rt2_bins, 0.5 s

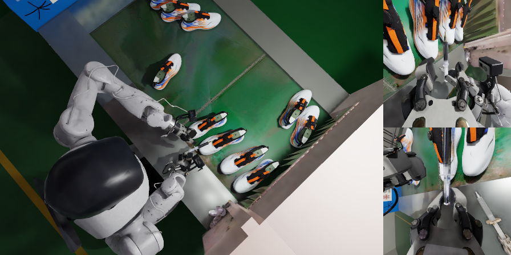R 319 -35 105, 65 48 -59, 4 -79 -61, 14. L 380 4 162, 42 -74 -52, -30 -65 69, 46. Camera 285 -123 1382, 10 15 -98, 84 -54 0

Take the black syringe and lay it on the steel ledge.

0 128 128 128 128 128 128 255 130 124 125 128 128 128 158
